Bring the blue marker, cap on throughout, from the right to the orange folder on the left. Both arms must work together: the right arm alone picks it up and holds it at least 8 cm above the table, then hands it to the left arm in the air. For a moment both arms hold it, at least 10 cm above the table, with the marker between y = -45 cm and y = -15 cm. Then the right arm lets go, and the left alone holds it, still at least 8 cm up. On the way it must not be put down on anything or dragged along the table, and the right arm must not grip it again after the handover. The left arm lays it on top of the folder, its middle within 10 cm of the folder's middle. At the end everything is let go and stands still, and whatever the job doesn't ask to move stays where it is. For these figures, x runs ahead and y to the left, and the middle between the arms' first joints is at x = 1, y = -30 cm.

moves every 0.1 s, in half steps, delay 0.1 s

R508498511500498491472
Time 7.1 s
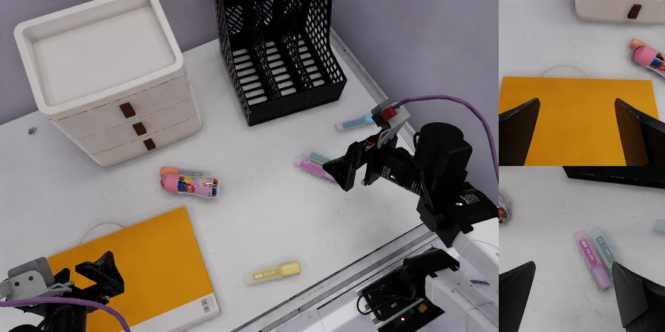C568 R547653324436542564576528559082 L430652269474535590593483533082

R515496524500498482472
R527492543502492467480
R534476561507488456500
R540466571513482448500
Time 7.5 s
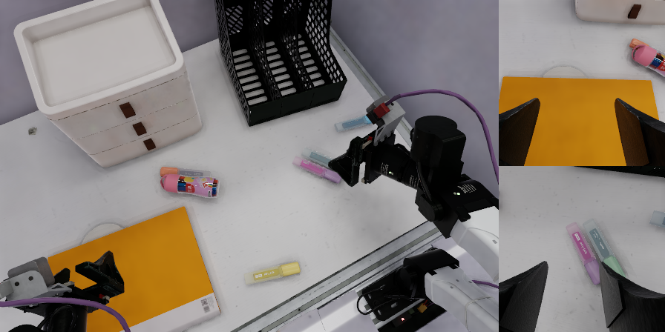C568 R549656326439551560578524558055 L430652269474535590593483533082

R542474567511480445500
R542484558507476443500
R545490553504474441500
R542492549501470442500
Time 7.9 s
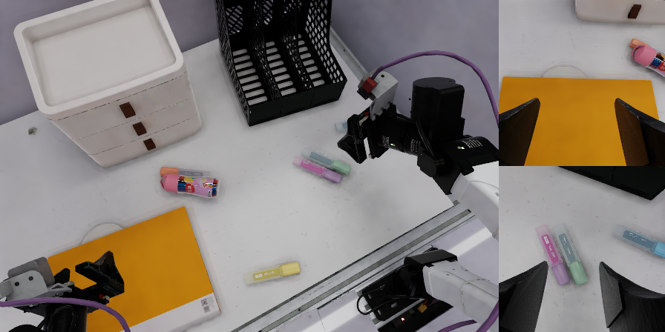C568 R553654336447563557575504566055 L430652269474535590593483533082

R543494547501468442500
R541496542497466444500
R540498539497466446500
R539498534494464447500
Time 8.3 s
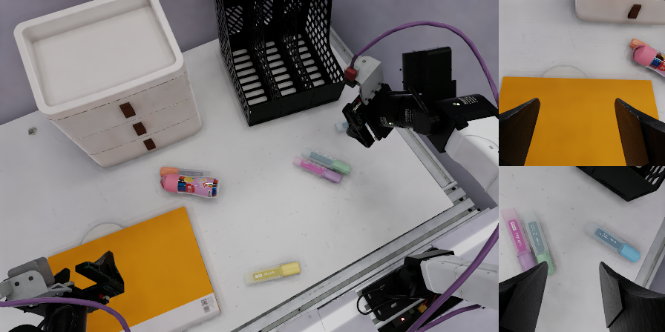C568 R557655344457576548564488576055 L430652269474535590593483533082

R537500533493462449500
R534500529492458451500
R535502527489458451500
R533504524487456455500
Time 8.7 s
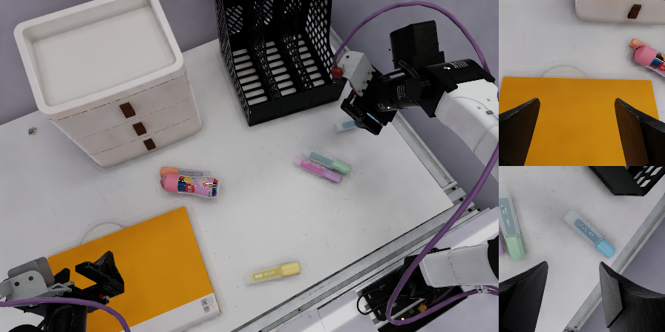C568 R561657349468586539546479586055 L430652269474535590593483533082

R529504522485454456500
R525506517484452458500
R522506514483450459500
R519508510479448462500
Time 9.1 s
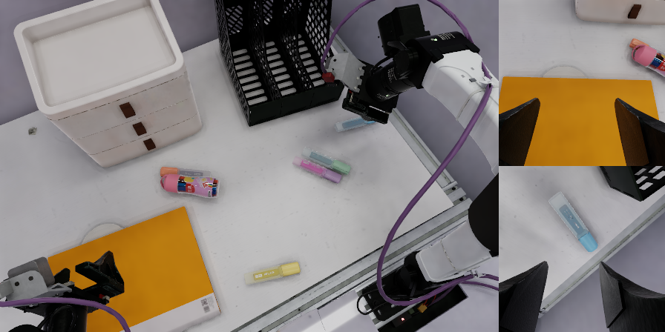C568 R565660354479594527525478594055 L430652269474535590593483533082

R516508508478448464500
R515510506476446467500
R513512500474446468500
R513512498473444470500
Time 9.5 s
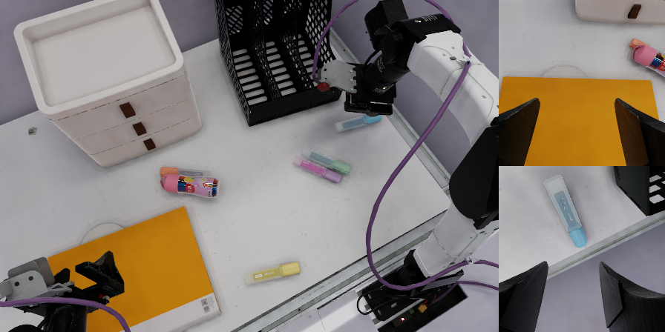C568 R568663357489598515500485599055 L430652269474535590593483533082

R510512498472444472500
R507518495477458479500
R506518492483472484500
R506516489489484490500
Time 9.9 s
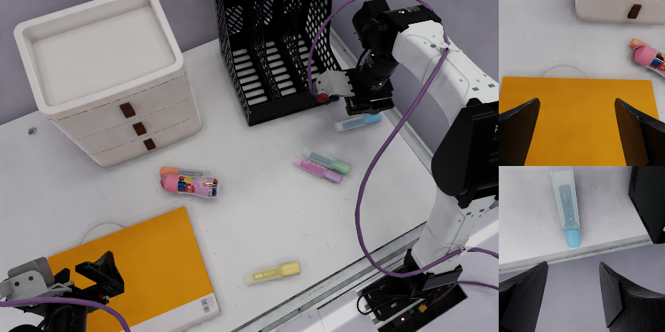C568 R569667358497600503478496598055 L430652269474535590593483533082

R502512492494488495500
R500516491494492495500
R500522491493494496500
R502526492493494496500
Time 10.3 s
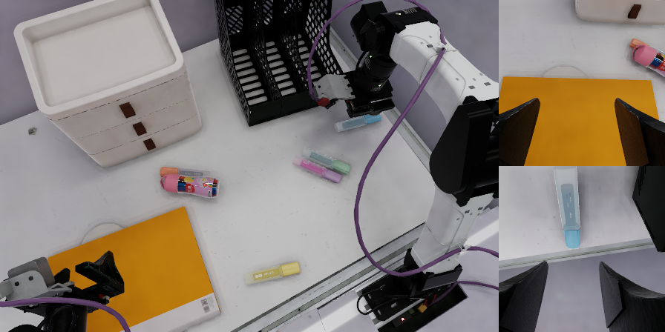C568 R569669359498600502474497597055 L430652269474535590593483533082

R501528494493494496500
R502524492493496496500
R500518491493496496500
R500512491495496497500
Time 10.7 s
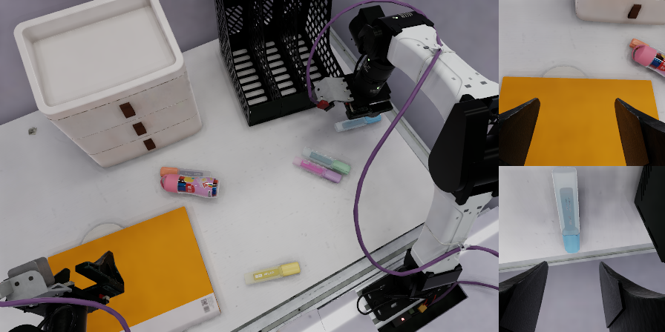C568 R569671359498600502474498596055 L430652269474535590593483533082

R501508489495496497500
R501508489493496496500
R501506489493496496500
R501506489493496496500
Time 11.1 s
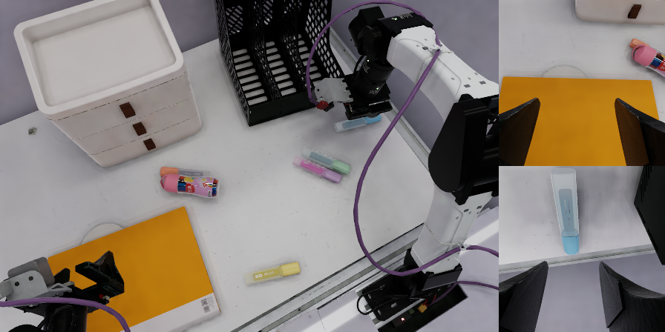C568 R569672359498600502473497596055 L430652269474535590593483533082

R501506489493496496500
R501506489493496496500
R501506489493496496500
R501506489493496496500
R501504489495498497500
R501502489
R500498491
R499498493
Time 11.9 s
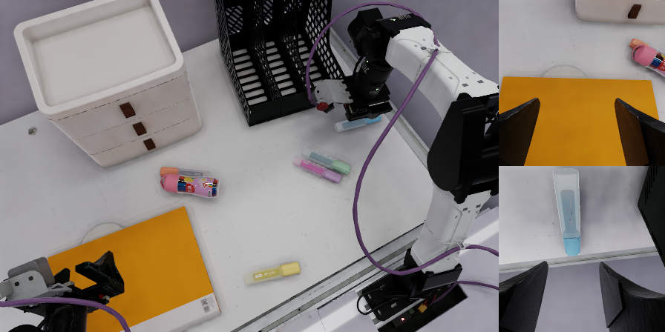C568 R570673359499600501473499596055 L430652269474535590593483533082

R499498493
R499498493
R499498493
R499498493
R499498493
R498498495
R497498496
R497498496
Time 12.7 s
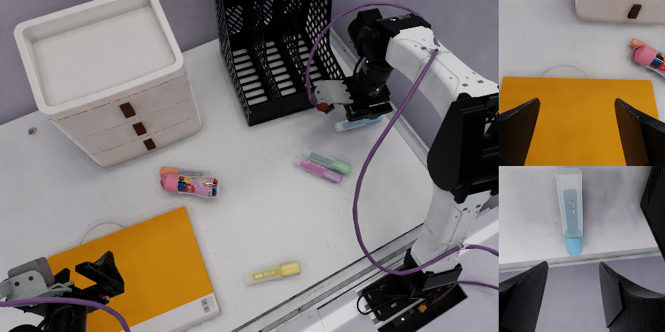C568 R570673358499600500473500596055 L430652269474535590593483533082

R497498496
R497498496
hold
R497498496
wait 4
R503522499500498500500 L516490504503508499472
R504544497 L530482507505518498472
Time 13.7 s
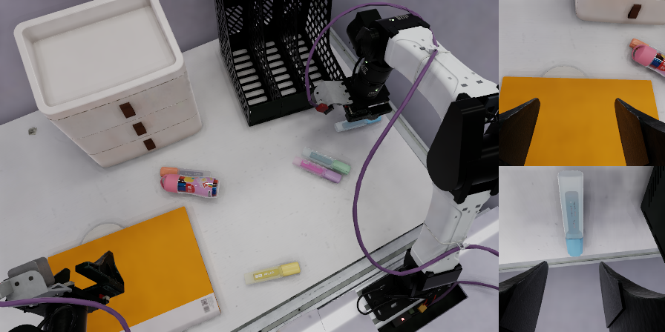C568 R569673358500600499472501596055 L430652269474535590593483533078

R504560497 L557468512510532498480
R502564510506496501500 L579452517515546497500
R499542520508496502500 L569454516514540498500
R496536525510496503500 L572448517516544499500
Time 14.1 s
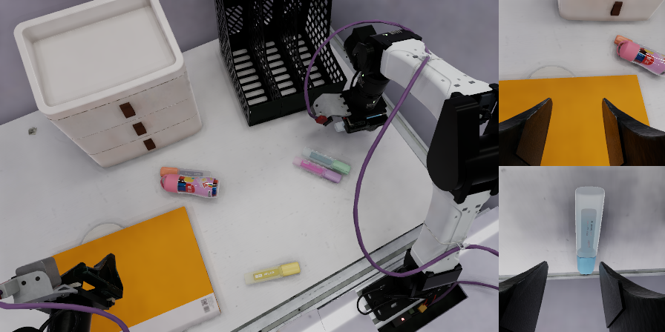C568 R571681354501600495471504596055 L435650269485533593596480522055

R496534525508498502500 L576442519518548500500
R497538519506498501500 L587432523521556502500
R500540513 L591422525526560502500
R498534512 L590420527528562503500
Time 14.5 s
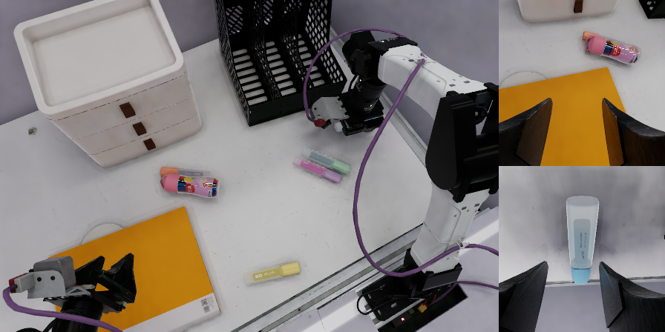C568 R570685355500600498471502596055 L445648270505530595597477502055

R497528514 L587422528529564504500
R497524514504500500460 L585426524529564504500
R498520512504500502460 L583424523531566505500
R499518511504500502460 L580426519533566506500
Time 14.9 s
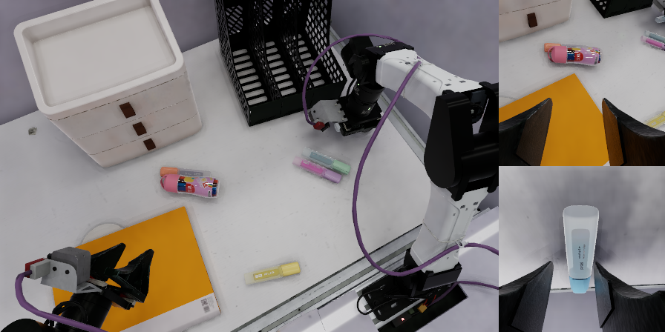C568 R570687355500600498470502595034 L455643273530523593594476475055

R498518508502500501477 L578426518535566507500
R498518508502500501477 L575432517535566507500
R498518508502500501477 L572436513535566507500
R498496504 L566440512535566507500
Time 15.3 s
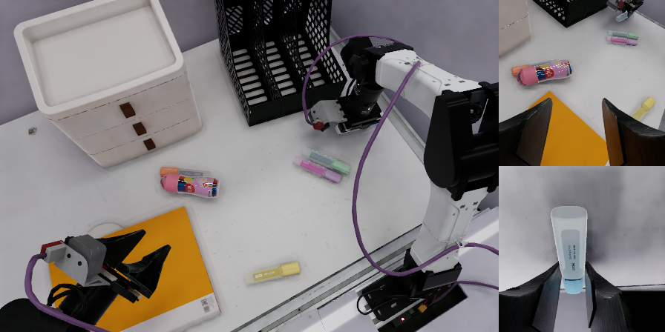C568 R570688356500600499470501595024 L464638276555515583583479449055

R497474501 L563442508535566507500
R489446494510506512490 L560448506535566507500
R484420487517512520490 L557452503535566507500
R474400482525518534490 L553458503532556508500
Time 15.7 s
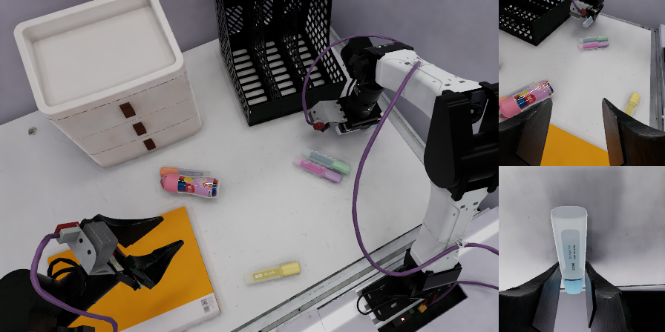C568 R570686355500600499470501596024 L471635279575507566566485426055

R465394477530522543490 L550462504529546506500
R456406472528522551490 L538468500522532505500
R449420473525522556490 L526472498518522505500
R440428473520522560490 L513476498512512502500
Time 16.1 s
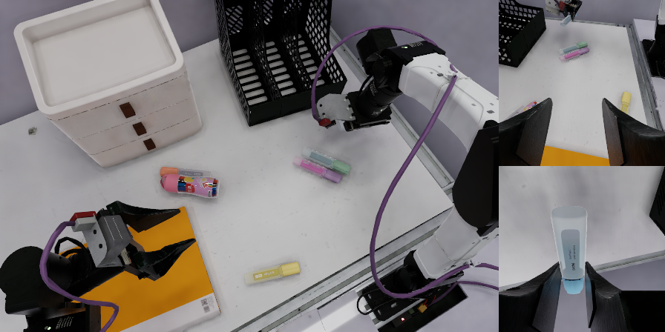C568 R566672349486598510477487597024 L477632279586503550550493414055

R433428474521520563490 L509478500510508503500
R424426472518518564490 L506482501508506502500
R419428469516514565490 L506484501506506501500
R432440483512510554490 L506484501506506501500
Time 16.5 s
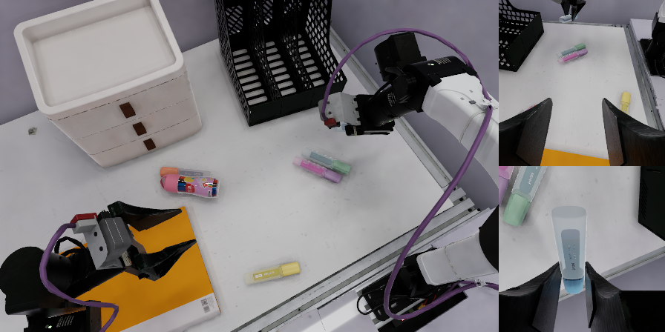C568 R560663341465592518490477597024 L477632279587502549549495413055

R429444481510506555490 L506484501506506501500
R423446475507504556490 L505486503505506503500
R428452478506502548490 L505486503504506502500
R418442471507500551490 L505488503504504502500
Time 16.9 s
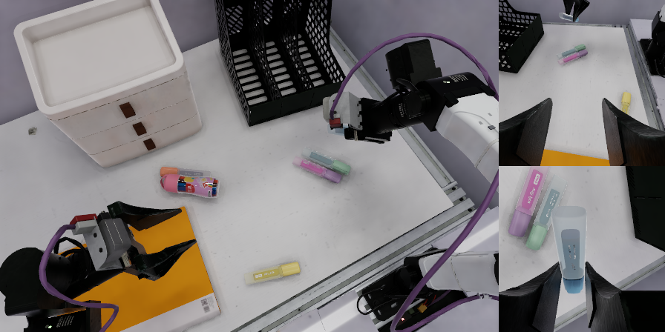C568 R553658335449583522500475597024 L477631279588502548548496412055

R412438470505496555490 L505488503
R420446472503496551490 L506490501
R416444467502494553490 L506490501
R412442465500492552490 L506490501
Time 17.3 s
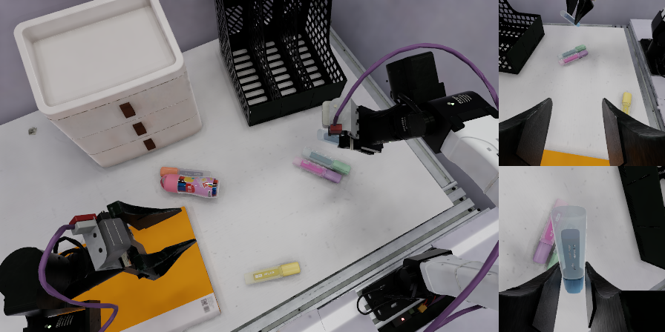C568 R544653329435573521504476597024 L477631279588502548548497412055

R417446465501490550490 L506490501
R414442462498488551490 L506490501
R412440461497486553490 L505490503
R416444463497486548490 L502492501
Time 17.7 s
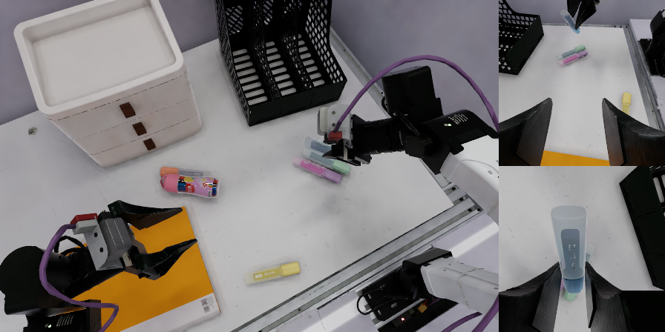C568 R535649322423562517505480598024 L478630279588502548548497412055

R411442458497482548490
R410440457495482549490
R415440460496480547490
R414440457494478546490
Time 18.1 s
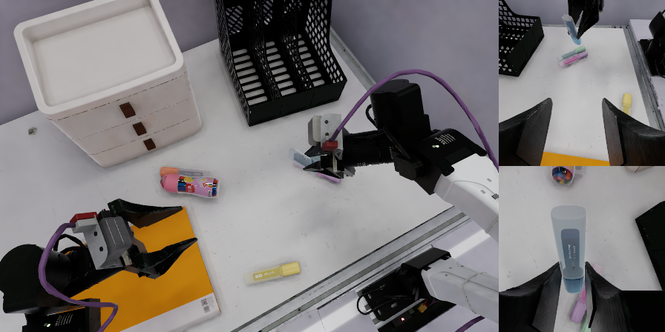C568 R525647314413549508502486599024 L478630280588502547547498412055

R413438455494476546490
R419440456496476543490
R417440452494474542490
R416440454494472542490
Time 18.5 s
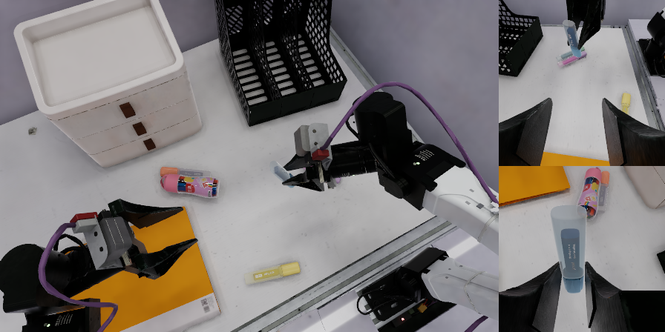C568 R514644306407537497494493600024 L478630279588502547547498412055

R421446456493472539490
R420454454491470538490
R421454452492468537490
R427452455493468535490
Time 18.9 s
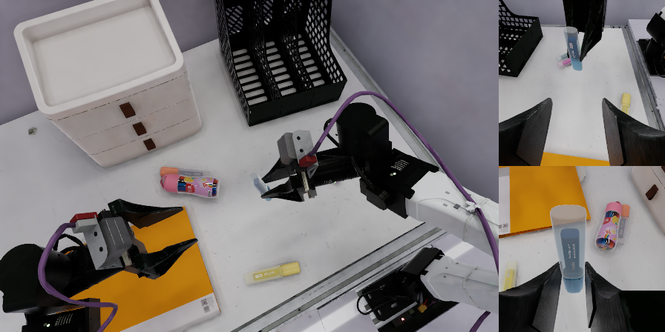C568 R503642298404524484484499599024 L478630279588502547547498412055

R431452455495468531490
R442452460498470530490
R447454463499472529490
R453452469500474527490
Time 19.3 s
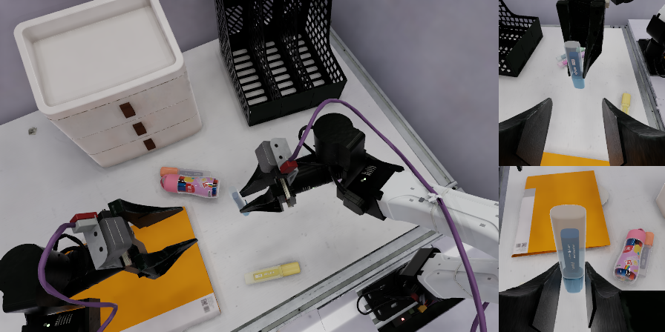C568 R494642291406515470471505596024 L478630279588502547547498412055

R464452479503480524490
R468450483506482523490
R470448489509484523490
R472448490507484522490
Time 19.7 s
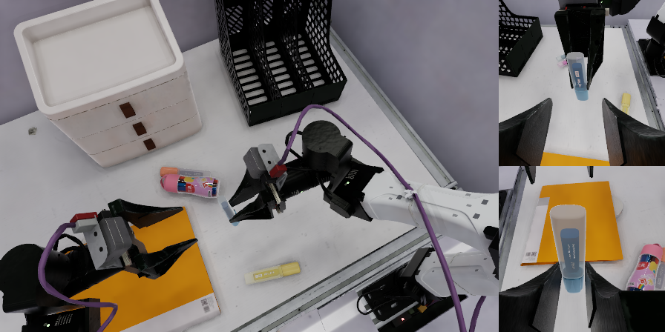C568 R490642287408510463463508593024 L478630279588502547547498412055

R471450491507484522490
R472450492508486520490
R472452492508486520490
R474452493508488520490
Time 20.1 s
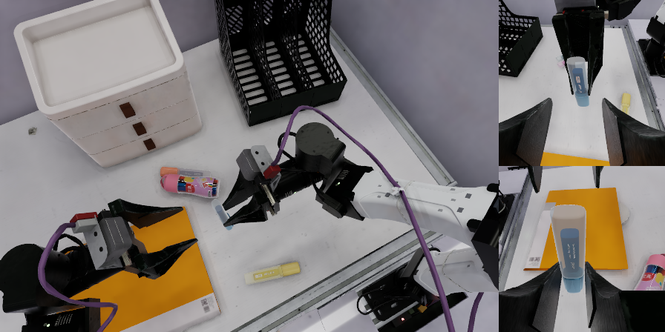C568 R487642285409507458459508591024 L478630279588502547547498412055

R479454496509490518490
R484456501509492518490
R487456502510494516490
R488456505510494516490
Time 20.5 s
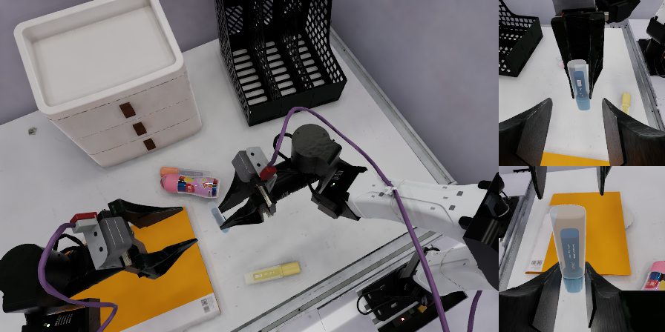C568 R486641284410506456457509590024 L478630279588502547547498412055

R488458505510494516490
R488458505510494516490
R488460505510494516490
R488460505510494515490
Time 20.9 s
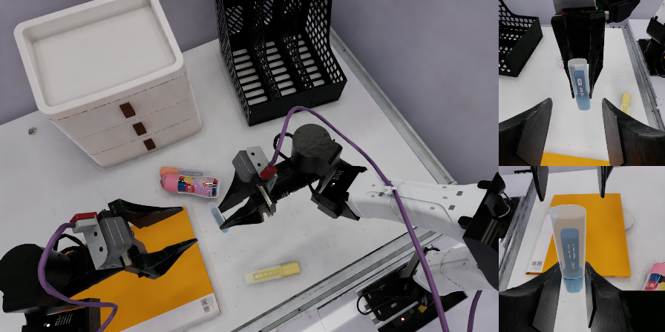C568 R486641284411505456456508589024 L478630279588502547547498412055

R488460505510496515490
R488460505509496514490
R490462506509496514490
R490464506509496514490
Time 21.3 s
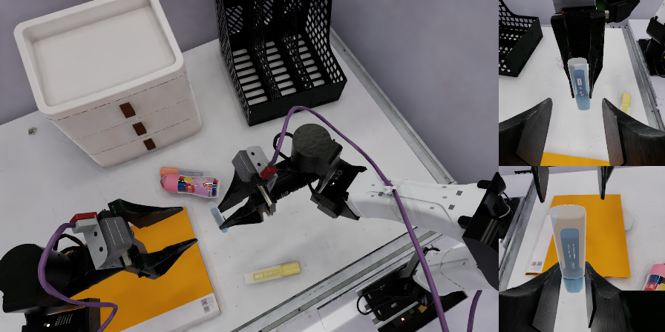C568 R486640284411505455456508589024 L478630279588502547547498412055

R490464506509496514490
R488462505509496514490
R490464506509496514490
R490462506509496514490
R488462505509496514490
R490462506509496514490
R490462506509496514490
R490462506509496514490
R490462506509496514490
R490462506509496514490
R491466504509496514490
R494478503506498510490
R497492501
